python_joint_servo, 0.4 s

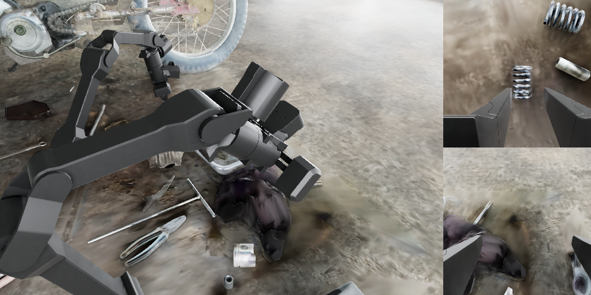R joints 1 71 75 -45 0 1, 356 -241 279, 75 2 -67, 2 -100 -1, 86. L joints 37 136 117 -64 8 51, 404 531 35, 18 -4 -98, -25 -97 -1, 31. Camera 18 -579 673, 40 69 -61, 87 -50 0
right.servo_j([0.026, 1.244, 1.302, -0.785, -0.005, 0.014])
right.gripper.move(0.086)
left.servo_j([0.646, 2.380, 2.037, -1.110, 0.133, 0.892])
left.gripper.move(0.031)

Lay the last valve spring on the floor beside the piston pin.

left.servo_j([0.432, 2.147, 1.895, -1.181, 0.113, 0.717])
left.gripper.move(0.026)
